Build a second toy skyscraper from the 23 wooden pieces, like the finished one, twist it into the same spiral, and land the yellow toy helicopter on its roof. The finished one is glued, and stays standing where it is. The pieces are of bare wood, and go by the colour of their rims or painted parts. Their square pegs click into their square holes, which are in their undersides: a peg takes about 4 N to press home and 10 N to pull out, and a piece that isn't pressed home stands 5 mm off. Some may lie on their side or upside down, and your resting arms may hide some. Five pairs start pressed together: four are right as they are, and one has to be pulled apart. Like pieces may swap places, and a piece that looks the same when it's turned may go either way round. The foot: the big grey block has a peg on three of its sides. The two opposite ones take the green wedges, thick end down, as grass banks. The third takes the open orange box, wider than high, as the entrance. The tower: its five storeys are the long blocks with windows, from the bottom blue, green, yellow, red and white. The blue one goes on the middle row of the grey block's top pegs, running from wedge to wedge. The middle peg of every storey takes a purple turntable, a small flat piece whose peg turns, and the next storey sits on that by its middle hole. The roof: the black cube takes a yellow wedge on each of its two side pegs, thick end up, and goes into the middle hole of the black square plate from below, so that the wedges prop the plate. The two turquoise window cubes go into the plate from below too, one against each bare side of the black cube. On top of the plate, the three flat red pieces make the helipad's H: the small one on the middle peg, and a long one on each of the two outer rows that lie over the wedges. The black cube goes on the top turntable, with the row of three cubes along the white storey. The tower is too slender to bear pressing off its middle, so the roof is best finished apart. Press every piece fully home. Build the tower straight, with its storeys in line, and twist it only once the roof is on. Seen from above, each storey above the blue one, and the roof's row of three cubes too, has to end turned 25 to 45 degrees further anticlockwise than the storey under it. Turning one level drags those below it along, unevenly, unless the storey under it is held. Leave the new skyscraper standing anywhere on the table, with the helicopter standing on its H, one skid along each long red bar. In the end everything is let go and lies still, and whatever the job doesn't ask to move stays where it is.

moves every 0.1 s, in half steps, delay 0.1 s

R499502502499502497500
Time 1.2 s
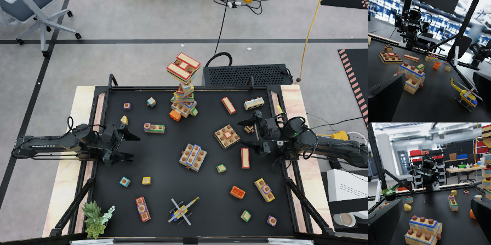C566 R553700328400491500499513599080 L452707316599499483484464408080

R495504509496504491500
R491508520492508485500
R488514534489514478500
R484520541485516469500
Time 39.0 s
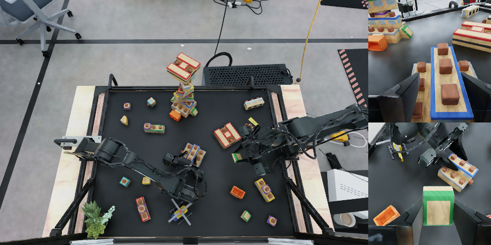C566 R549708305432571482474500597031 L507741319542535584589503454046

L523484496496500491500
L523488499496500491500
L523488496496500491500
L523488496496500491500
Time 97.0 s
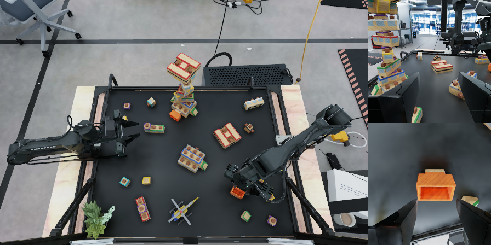C566 R557736278482594471585500448045 L453707336598502520520498402046

L496452503501498489500
L496456503501498489500
L496454500501500489500
L497458501503500490500
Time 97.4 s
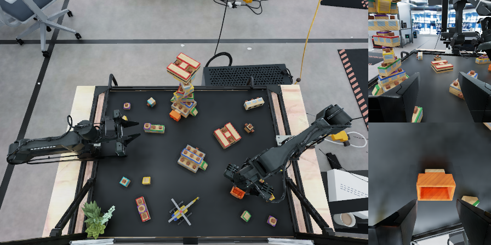C566 R557736278482594471585500448045 L453707336598502521521498402046

L498454499503500490500
L497454501501500489500
L496452498501502489500
L497456501503500490500
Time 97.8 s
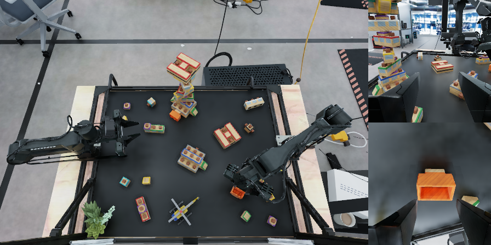C566 R557736278482594471585500448045 L453707336598502521521498402046

L496454500503500490500
L496454498501500489500
L497454501501500489500
L498452499501500489500
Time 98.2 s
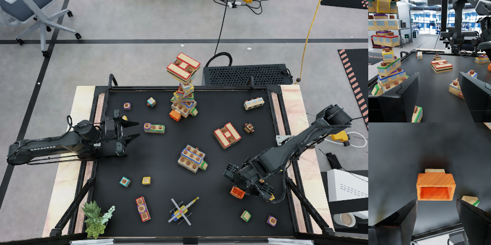C566 R557736278482594471585500448045 L453707336598502520520498402046

L497456501503498490500
L496456498503500490500
L497456501503500490500
L498456499501500489500
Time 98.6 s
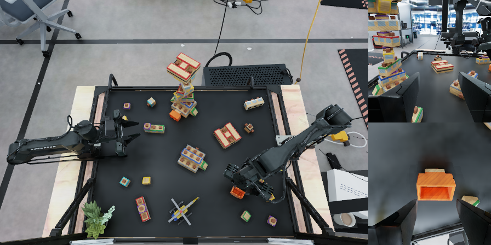C566 R557736278482594471585501448045 L453707336598502521521499402046

L497456501501500489500
L496452500501500489500
L497454501503500490500
L496454498503500490500
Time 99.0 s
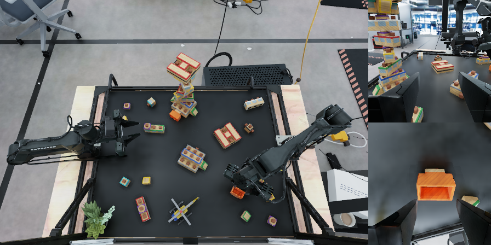C566 R557736278482594471585501448045 L453707336598502520520499402046

L496452500501500489500
L496456498500500491500
L497454501501500489500
L500500500500500500500
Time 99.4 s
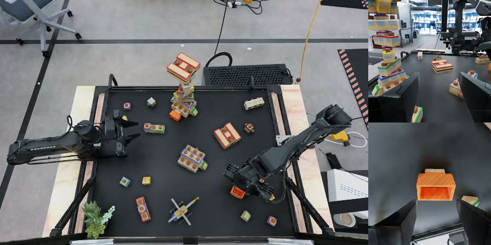C566 R557736278482594471585500448045 L453707336598502520520498402046

L500500500
L499478497
L499464502500500491500
L499464502500500491500
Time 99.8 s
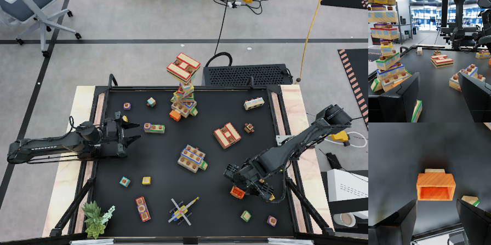C566 R557736278482594471585500448045 L453711336598506521521499402046

L499464502502500492500
L498466499502500492500
L500468500502500492500
L500466500502500492500
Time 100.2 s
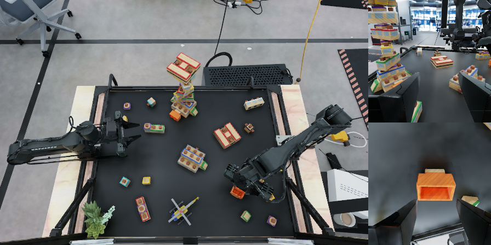C566 R557736278482594471585500448045 L453710336598505520520498402046

L498472499501500494500
L498470499501500494500
L498470499501500494500
L499468502501500494500
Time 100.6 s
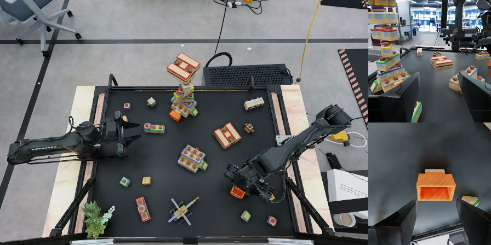C566 R557736278482594471585500448045 L453710336598505520520498402046

L499468502502500492500
L499466502502500492500
L498470499501500494500
L500470500501500494500
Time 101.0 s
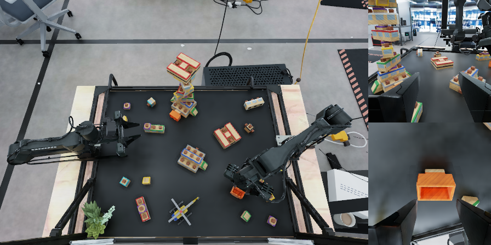C566 R557736278482594471585500448045 L453710336598505520520498402046

L500472500501500494500
L499468502502500492500
L498470499501500494500
L498470499501500494500
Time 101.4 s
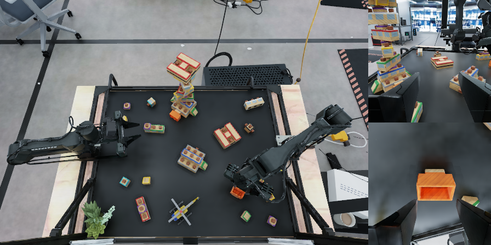C566 R557736278482594471585500448045 L453710336598504520520498402046

L498470499501500494500
L499466502502498492500
L500466500502500492500
L499466502502500492500
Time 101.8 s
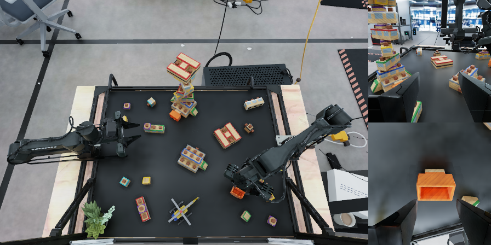C566 R557736278482594471585500448045 L453710336598505521521498402046

L499468502502500492500
L498470499501500494500
L498470499501500494500
L498470499501500494500
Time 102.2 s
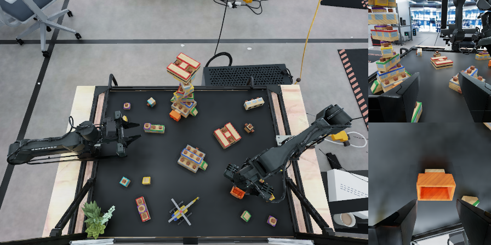C566 R557736278482594471585500448045 L453711335598505520520498402046

L499468502502500492500
L500464500500500491500
L499470502499498493500
L498470499501500494500
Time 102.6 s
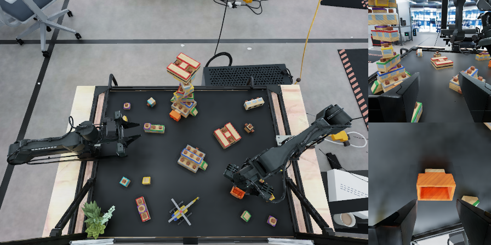C566 R557736278482594471585500448045 L453710335598504520520498402046

L499468502502500492500
L499470502501500494500
L498470499501500494500
L498470499501500494500
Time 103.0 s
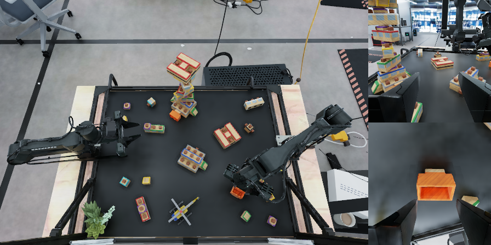C566 R557736278482594471585500448045 L453710336598505520520498402046

L500468500502500492500
L499466502502500492500
L500470500501500494500
L499472502501500494500
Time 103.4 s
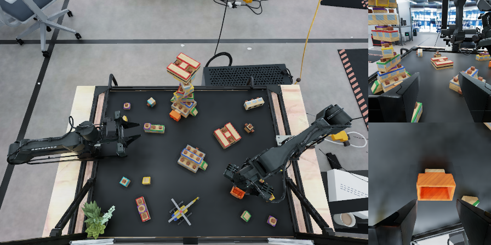C566 R557736278482594471585500448045 L453710336598505520520498402046

L497468501502500492500
L497470501501498494500
L498472499501500494500
L499472502501500494500
